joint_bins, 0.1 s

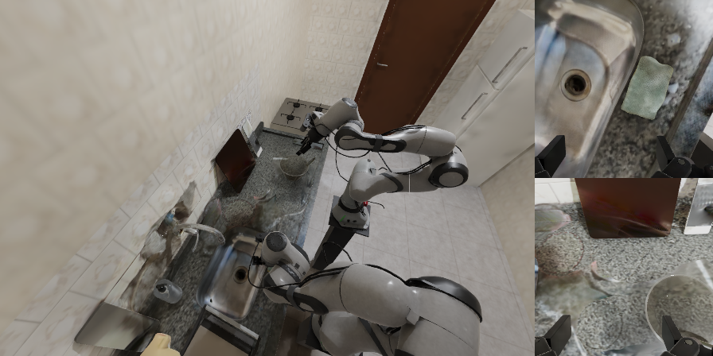R joints -4 -65 -7 -161 -2 126 -8, 349 -360 396, 50 2 -87, -1 -100 -2, 88. L joints -26 -29 10 -170 4 148 45, 328 188 152, 10 -8 -99, -92 -40 -6, 88. Camera 232 484 1150, 21 -60 -77, -94 -34 1

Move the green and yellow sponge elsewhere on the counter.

128 128 128 128 128 128 128 255 124 136 127 129 128 132 130 255
